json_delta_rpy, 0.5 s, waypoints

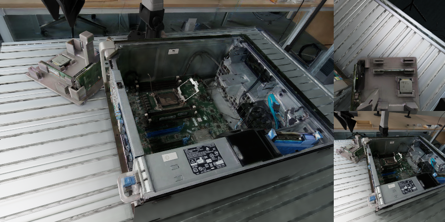R 269 -185 181, 47 -8 -88, -24 -97 -4, 54. Camera 746 186 497, -65 -6 -76, -25 96 15

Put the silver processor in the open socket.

{"arm": {"position": {"x": -9.0, "y": -43.8, "z": -40.0}, "rotation": {"roll": -2.5, "pitch": -4.7, "yaw": 1.7}, "grip": 0.75}}
